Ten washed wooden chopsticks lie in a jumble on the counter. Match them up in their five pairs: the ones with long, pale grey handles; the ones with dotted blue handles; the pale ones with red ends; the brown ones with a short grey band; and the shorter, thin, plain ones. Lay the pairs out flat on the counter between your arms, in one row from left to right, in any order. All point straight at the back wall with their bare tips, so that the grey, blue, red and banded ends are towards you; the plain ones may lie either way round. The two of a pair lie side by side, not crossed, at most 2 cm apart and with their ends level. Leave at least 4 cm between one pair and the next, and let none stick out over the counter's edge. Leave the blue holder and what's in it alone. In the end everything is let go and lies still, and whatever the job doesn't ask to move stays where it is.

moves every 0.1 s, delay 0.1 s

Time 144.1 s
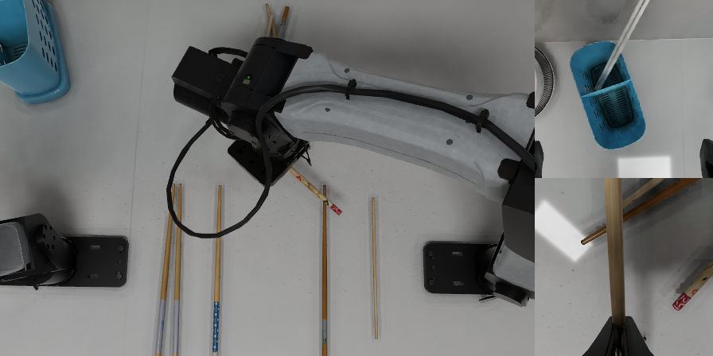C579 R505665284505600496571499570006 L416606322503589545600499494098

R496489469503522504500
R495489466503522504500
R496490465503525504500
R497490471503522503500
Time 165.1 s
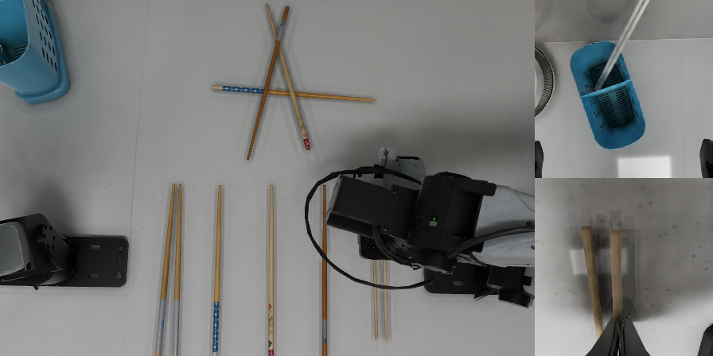C579 R542675258500600498600500497003 L416606322503589545600499494098

R500502499
R501502499
R501502499
R502502498
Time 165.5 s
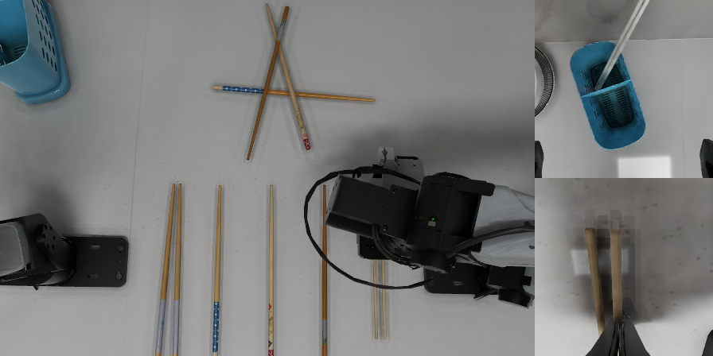C579 R542675258500600499600500497003 L416606322503589545600499494098

R502502498
R502502498
R502501498
R502501499
R501501499
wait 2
R501501499500499500514
R501501499500499500506
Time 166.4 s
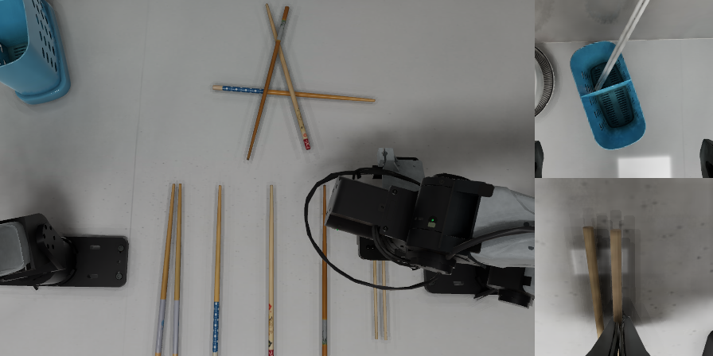C579 R542676258500600499600500497006 L416606322503589545600499494098

hold
R501500500500499500495
hold
hold
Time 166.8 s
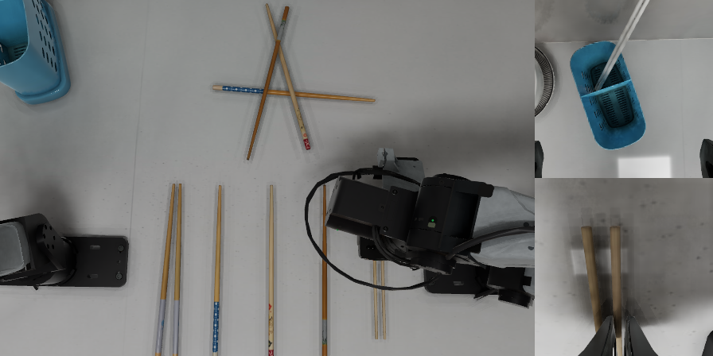C579 R542676258500600498600500497008 L416606322503589545600499494098

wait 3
R499498500
R497495500501500501500
R497487500
R498479500
R496469502
R495463504
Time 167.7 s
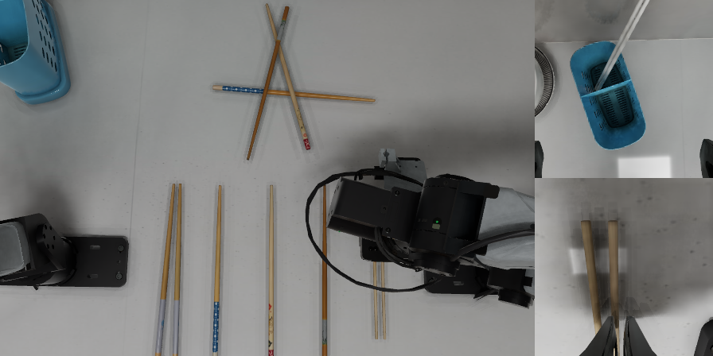C579 R542673258499600499600500498008 L416606322503589545600499494098

R491465512501502500500
R489469521500504499500
R484479530500505498500
R480487535500504498500
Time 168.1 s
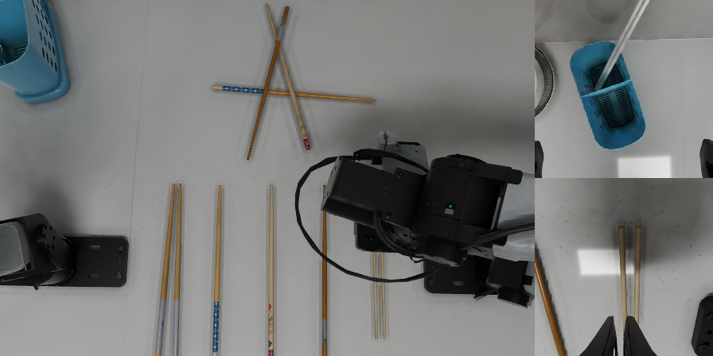C579 R538663262497600499600503495008 L416606322503589545600499494098

R478492534501502498500
R476494536501501500500
R473494539502501501500
R471495542503502501500
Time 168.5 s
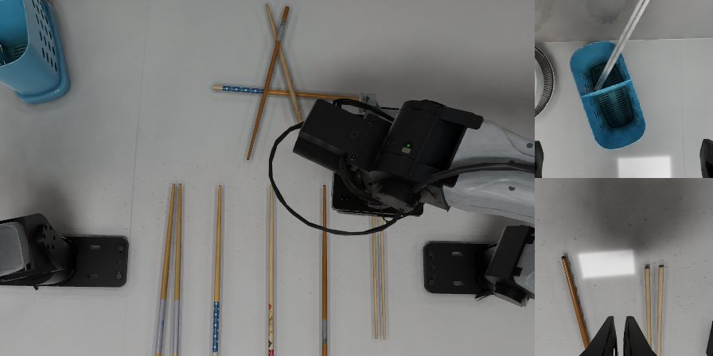C579 R532662272500600498599499490008 L416606322503589545600499494098

R477496531503501502500
R477496531503501502500
R478496534503502501500
R473496542503503501500
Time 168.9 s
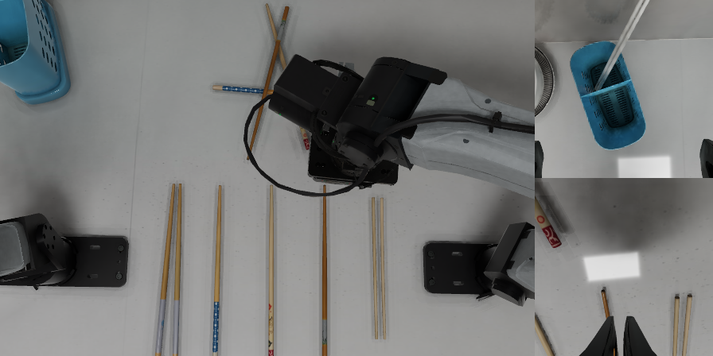C579 R525662281500600498599500488008 L416606322503589545600499494098

R480497533503502500500
R481497532503502500500
R480497534503502499500
R475497542503504499500
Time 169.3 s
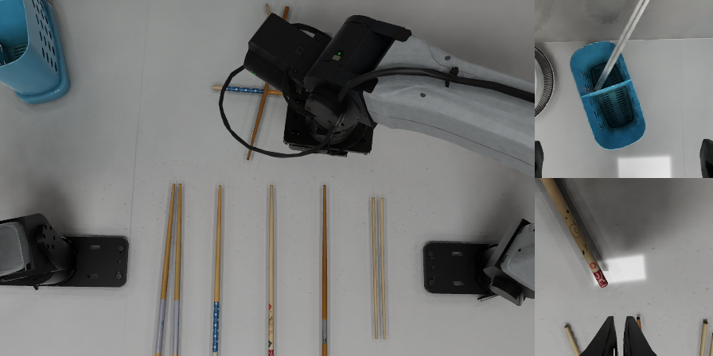C579 R518662291499600499599501485008 L416606322503589545600499494098

R483498533502503499500
R485498531502503499500
R485498532501503498500
R479498538502503498500
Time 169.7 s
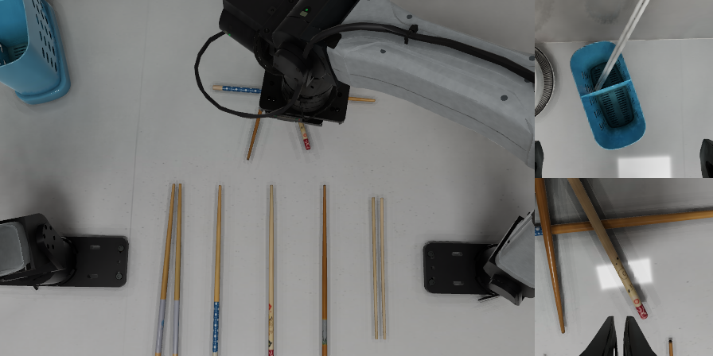C579 R512662301498600500598502482008 L416606322503589545600499494098

R485499530502503498500
R490500525501503497500
R493499522501503497500
R491499525501503498500
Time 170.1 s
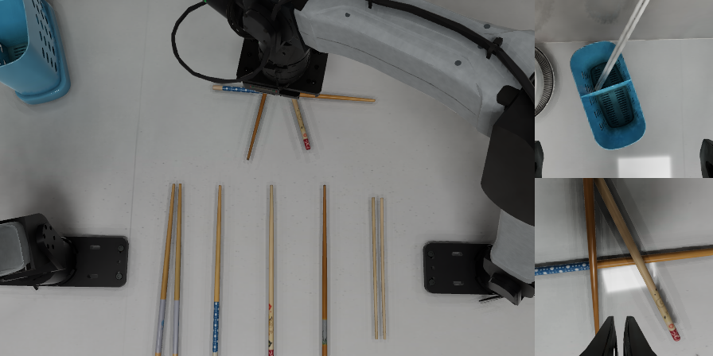C579 R505661309498600501598502479008 L416606322503589545600499494098

R493501523501503498500
R498501516501503497500
R499503513501503497500
R500504512501503497500
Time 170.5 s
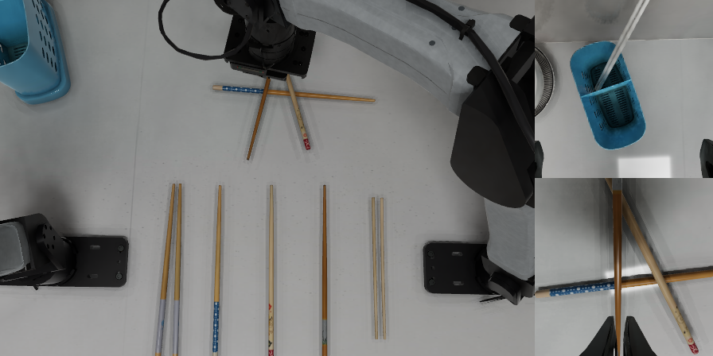C579 R502662315498600501597502478008 L416606322503589545600499494098

R499505512501503498500
R500507511502503498500
R501509509502503498500
R501509509502503499500
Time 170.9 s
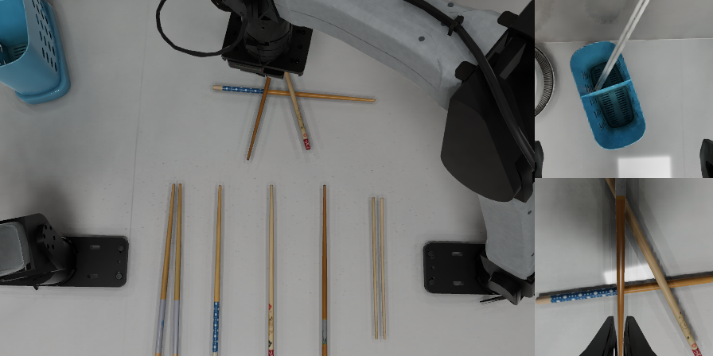C579 R501663316499600501597501477008 L416606322503589545600499494098

R501510508502502499500
R502511507501502498500
R503510506501502498500
R503508506501502498500
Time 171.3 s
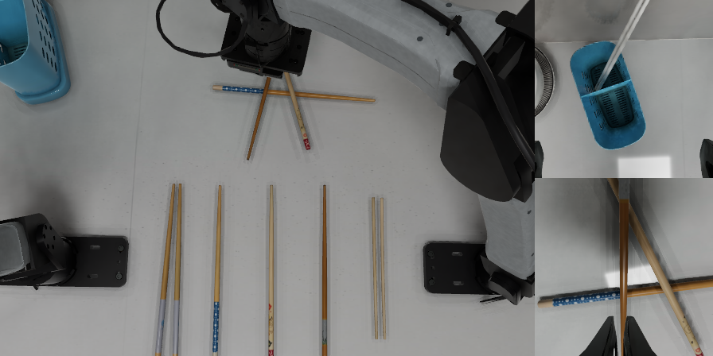C579 R501664316498600501597502477008 L416606322503589545600499494098

R503508506501502498500
R503507506501502498500
R503507506501502498500
R503507506501502498500
R504507506501502498500
R503506505501502498500
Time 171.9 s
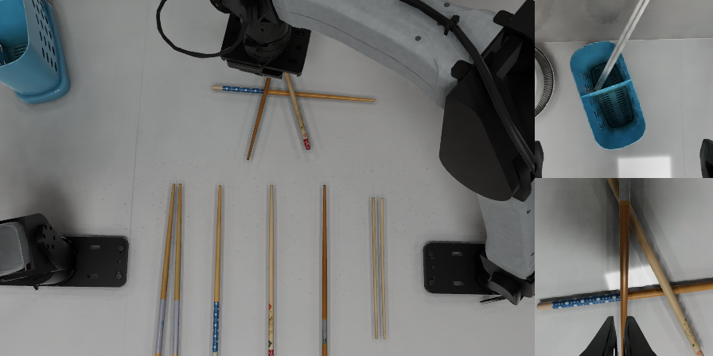C579 R501664316499600501597501477008 L416606322503589545600499494098

R503504504
R502502503
R501502502
R501502502
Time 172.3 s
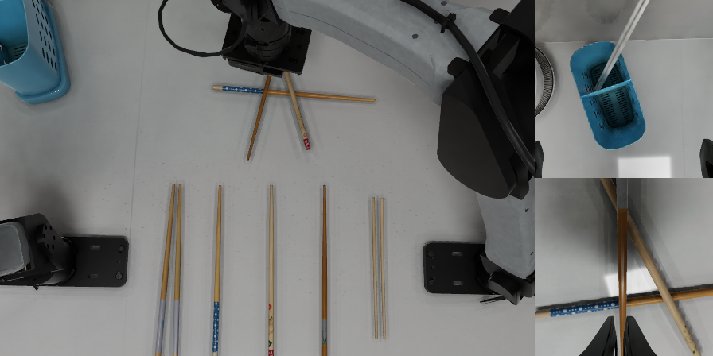C579 R502665317499600502597501476008 L416606322503589545600499494098

R501502502
R501502502
R501502502
R501501502
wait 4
R501503501500501499509
R500505501500501500509
R500511501500501500506
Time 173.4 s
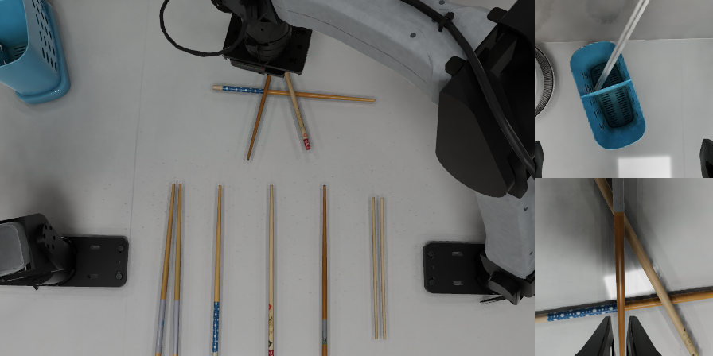C579 R502666318500600502597500475014 L416606322503589545600499494098

R500515501
R500516500
R499515501
R499512501
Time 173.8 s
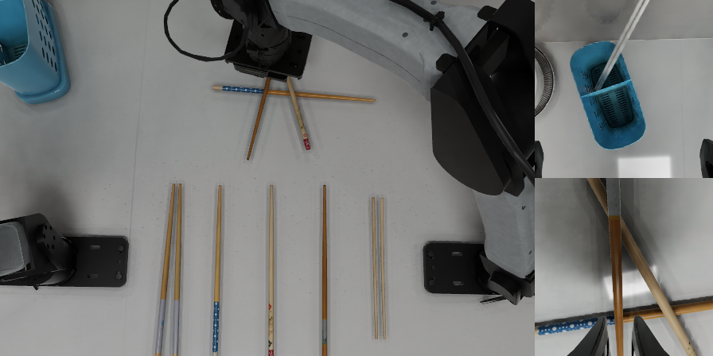C579 R502670318501600502597500475017 L416606322503589545600499494098

R499511501
R499511500
R499510500
R499509500
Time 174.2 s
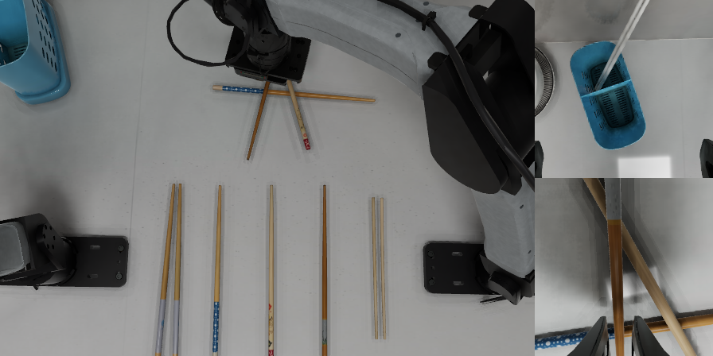C579 R502673318501600502597500475017 L416606322503589545600499494098

R499509500
R499506500
R500504500
R500502499
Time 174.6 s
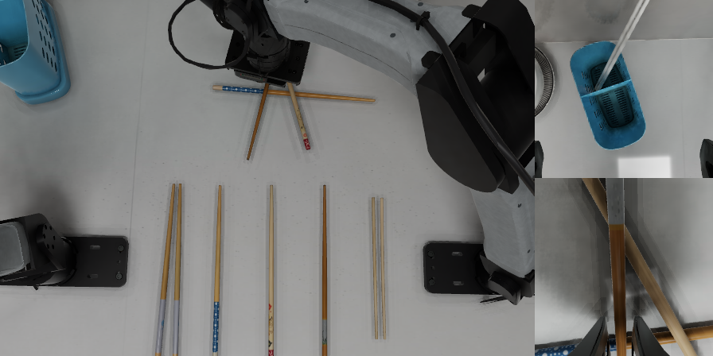C579 R502675318500600502597500475017 L416606322503589545600499494098

R501502499
R501502499
R501501499
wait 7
R500500500500500500495
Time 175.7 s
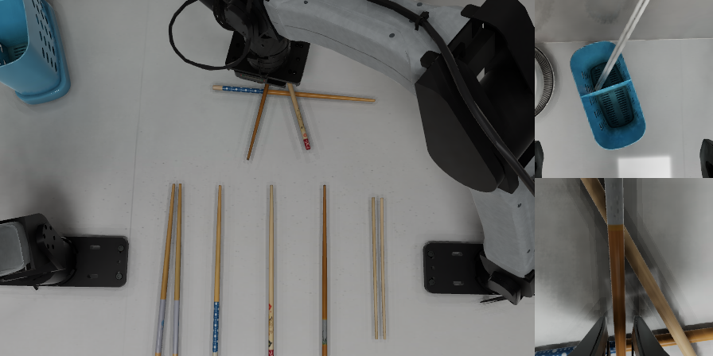C579 R502675318500600502597500475017 L416606322503589545600499494098

R500500500500500500495
R500500500500500500494
R500500500500500500495
R500500500500500500495
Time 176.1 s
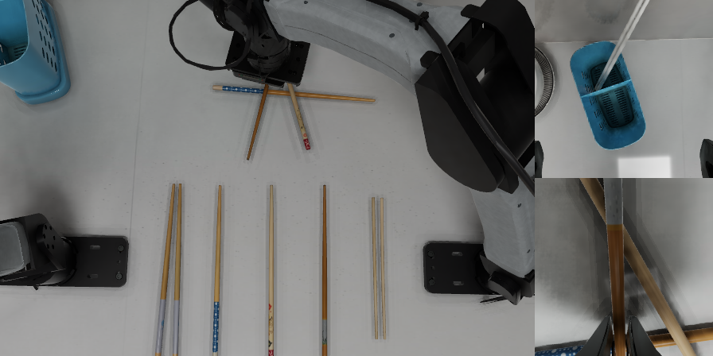C579 R502676318500600502597500475010 L416606322503589545600499494098

R500500500500500500495
R500500500500500500495
R500500500500500500495
R500500500500500500495
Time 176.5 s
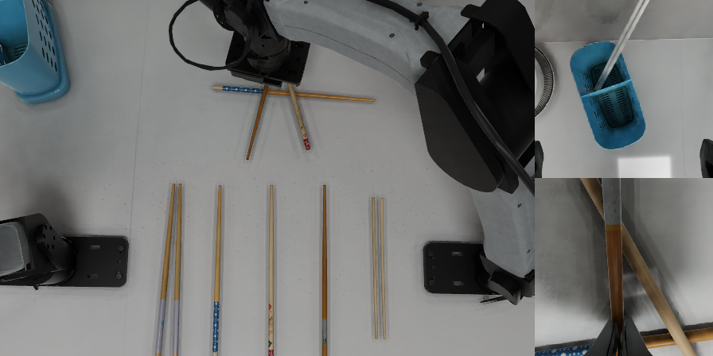C579 R502676318500600502597500475005 L416606322503589545600499494098

R500500500500500500507
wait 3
R499498500
R498496501
R498488501
R498480501
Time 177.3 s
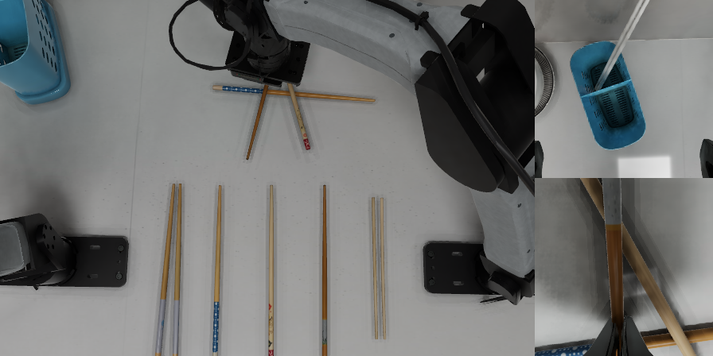C579 R502675318501600502597500475005 L416606322503589545600499494098

R498472501501498501500
R498468501501496501500
R501470496501489501500
R501470492501481501500
